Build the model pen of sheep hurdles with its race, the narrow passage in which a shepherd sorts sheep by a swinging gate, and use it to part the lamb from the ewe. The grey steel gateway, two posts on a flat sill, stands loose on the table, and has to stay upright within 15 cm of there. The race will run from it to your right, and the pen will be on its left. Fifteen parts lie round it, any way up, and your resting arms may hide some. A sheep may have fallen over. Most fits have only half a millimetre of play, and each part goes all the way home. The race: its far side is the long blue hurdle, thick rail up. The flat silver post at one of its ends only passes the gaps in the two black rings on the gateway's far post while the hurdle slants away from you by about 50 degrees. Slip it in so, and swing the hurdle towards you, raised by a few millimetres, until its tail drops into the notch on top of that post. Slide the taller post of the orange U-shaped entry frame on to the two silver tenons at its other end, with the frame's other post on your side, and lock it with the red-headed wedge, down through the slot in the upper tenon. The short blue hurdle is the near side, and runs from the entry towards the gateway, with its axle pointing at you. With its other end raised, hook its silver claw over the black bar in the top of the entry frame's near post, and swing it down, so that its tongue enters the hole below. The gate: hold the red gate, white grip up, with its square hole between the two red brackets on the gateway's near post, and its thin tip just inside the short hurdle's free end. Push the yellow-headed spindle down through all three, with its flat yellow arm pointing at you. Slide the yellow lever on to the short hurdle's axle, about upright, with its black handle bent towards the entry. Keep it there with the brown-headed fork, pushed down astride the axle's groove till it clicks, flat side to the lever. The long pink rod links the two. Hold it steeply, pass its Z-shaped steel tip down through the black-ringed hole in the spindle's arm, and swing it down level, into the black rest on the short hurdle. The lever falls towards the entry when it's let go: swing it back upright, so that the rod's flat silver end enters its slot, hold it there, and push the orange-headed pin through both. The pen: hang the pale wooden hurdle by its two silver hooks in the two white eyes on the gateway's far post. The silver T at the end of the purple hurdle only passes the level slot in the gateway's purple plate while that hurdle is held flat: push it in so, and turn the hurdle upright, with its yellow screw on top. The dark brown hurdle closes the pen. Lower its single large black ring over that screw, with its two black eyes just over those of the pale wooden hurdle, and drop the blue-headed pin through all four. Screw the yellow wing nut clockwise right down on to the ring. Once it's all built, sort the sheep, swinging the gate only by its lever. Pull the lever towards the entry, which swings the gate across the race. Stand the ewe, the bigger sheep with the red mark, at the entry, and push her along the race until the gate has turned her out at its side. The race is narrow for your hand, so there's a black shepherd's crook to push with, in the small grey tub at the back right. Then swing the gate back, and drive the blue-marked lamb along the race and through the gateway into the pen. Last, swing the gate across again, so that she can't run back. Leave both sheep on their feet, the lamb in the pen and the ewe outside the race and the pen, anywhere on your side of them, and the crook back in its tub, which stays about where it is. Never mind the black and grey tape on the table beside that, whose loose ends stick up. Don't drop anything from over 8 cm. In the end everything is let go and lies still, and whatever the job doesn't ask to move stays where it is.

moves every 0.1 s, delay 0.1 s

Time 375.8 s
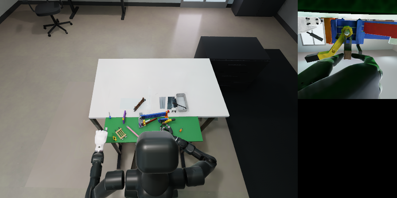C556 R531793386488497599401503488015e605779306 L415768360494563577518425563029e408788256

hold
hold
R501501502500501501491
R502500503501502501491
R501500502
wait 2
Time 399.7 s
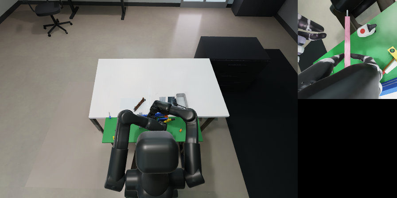C556 R507770374534582454428554543011e559701357 L508762359436569534574567503019e462687347

L470481491482494480500
L467484492481492478500
L466487494481491478500
L465490496482489479500
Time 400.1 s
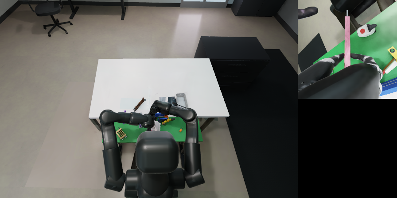C556 R507770374534582454428554543011e559701357 L499755353456589511589545494019e436688346

L465491496482488479500
L465493496483487478500
L464494497483486478500e435540474
L463496497484485479500e439543469
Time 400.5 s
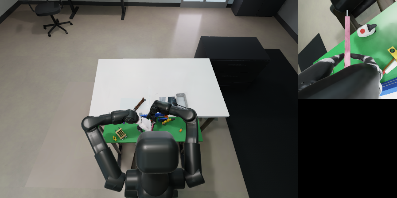C556 R507770374534582454428554543011e559701357 L488751350485598484599515499019e411697339

L463499497484485479500
L461502497484483480500
L460502498485482481500
L459504499487480482500e458551453
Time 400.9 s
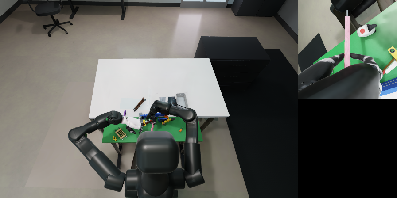C556 R507770374534582454428554543011e559701357 L476748348517592465598488516019e392710326

L460508498486479482500
L459512497485478483500
L459512497487477484500
L457513498488476485500
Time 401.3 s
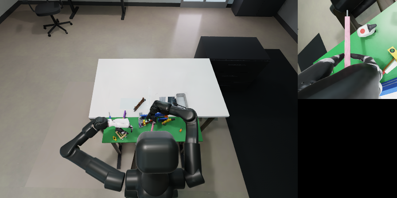C556 R507770374534582454428554543011e559701357 L462747349549578462584469544019e379726309

L456515498488475486500e483524440
L457518499489474488500
L456520498490473490500
L454522500491473493500
